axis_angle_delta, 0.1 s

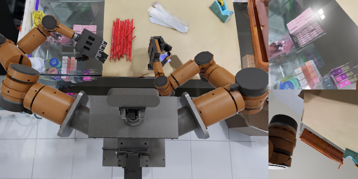R 363 -214 56, 8 -91 -41, -98 -1 -17, 28, tips -97 -78 145, -96 -114 149, -63 -118 143, -38 -90 41, -19 -109 35. L 317 256 91, 8 26 -96, 25 -94 -24, 70, tips -94 70 152, -115 139 151, -92 160 150, -37 90 43, -19 109 34. Camera -146 -6 1270, 22 1 -98, 1 -100 0

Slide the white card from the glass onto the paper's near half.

right position: -1.1 0.9 -1.3; rotation: -0.46 0.48 0.75 0.2; gripper: 2.6; thumb: 0.1 0.0 0.0; index: 0.0 0.0 0.1; middle: 0.0 0.0 0.0; ring: 0.0 0.0 -0.1; little: 0.0 0.0 0.0
left position: 0.0 0.0 0.0; gripper: 7.0; thumb: 0.0 0.0 0.0; index: 0.0 0.0 -0.1; middle: 0.0 0.0 0.0; ring: 0.0 0.0 0.0; little: 0.0 0.0 0.1
